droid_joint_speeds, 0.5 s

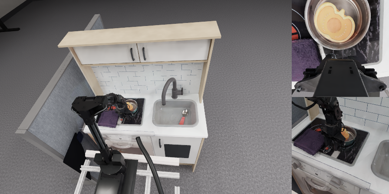R joints 4 12 37 2 40 11, 266 20 33, 1 0 -100, -14 -99 0, 32. Camera -192 -258 764, 62 19 -76, 14 -98 -13

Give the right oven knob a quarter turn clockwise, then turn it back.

[-0.08, -0.63, 0.41, -0.01, 0.23, -0.21, 0.00]
